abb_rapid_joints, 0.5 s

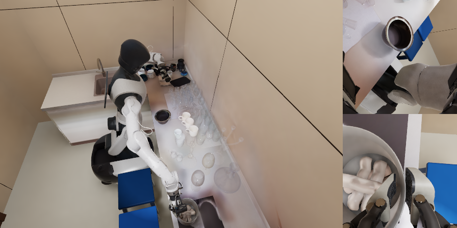R joints -25 0 -5 -47 49 30 7, 196 -930 94, 6 -74 -67, -100 -8 0, 11. L joints 51 -6 -61 -113 -42 -12 -61, 351 199 303, 13 -84 -53, -49 -52 70, 119. Camera 95 -1186 1348, 15 66 -74, 98 -22 0
T_ROB_R: MoveAbsJ [-25.3,-0.4,-5.0,-46.9,49.1,30.3,6.6], vmax, fine, tool0;
T_ROB_R: g_MoveTo 11.0;
T_ROB_L: MoveAbsJ [51.4,-6.2,-60.7,-113.3,-42.3,-12.2,-61.4], vmax, fine, tool0;
T_ROB_L: g_MoveTo 119.5;

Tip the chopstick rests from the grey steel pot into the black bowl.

T_ROB_R: g_MoveTo 0.0;
T_ROB_L: MoveAbsJ [51.8,-5.1,-61.2,-111.0,-44.9,-16.2,-62.1], vmax, fine, tool0;
T_ROB_L: g_MoveTo 120.4;
